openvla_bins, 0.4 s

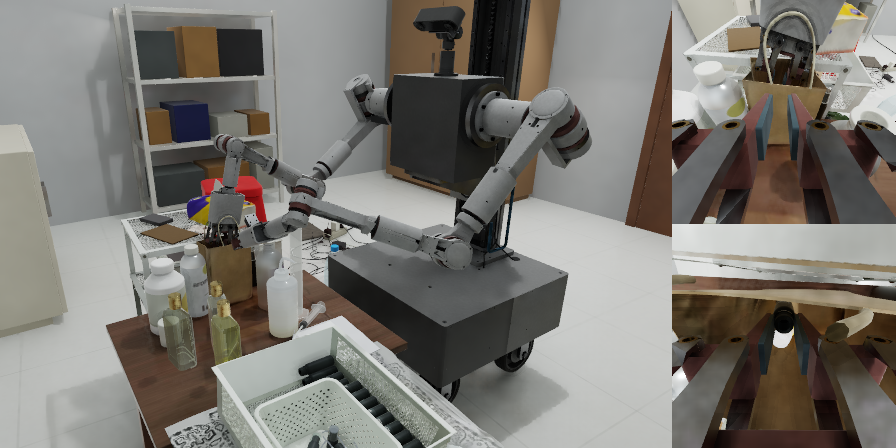R -326 100 1335, -19 97 18, 78 3 63, 18. L -246 50 1228, -53 19 83, 80 -21 56, 13. Camera 672, 0 -94 -34

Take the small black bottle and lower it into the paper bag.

127 140 132 128 128 128 109 127 127 127 128 129 127 40
